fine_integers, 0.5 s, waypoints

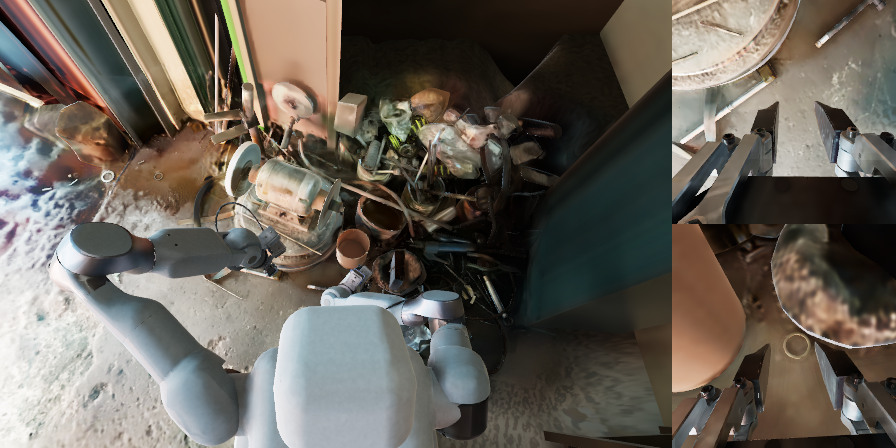R 424 -138 29, 48 -43 -77, -66 -75 1, 38. L 389 190 269, 11 -13 -99, -76 -65 0, 29. Camera 10 18 1503, 39 -3 -92, -3 -100 2
42393,-13802,2939,25612,-9690,9309,3767,38920,19046,26921,27747,-12856,2401,2919

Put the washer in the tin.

42721,-14324,1589,25781,-9612,9200,3814,38903,19087,26912,27737,-12865,2413,3010
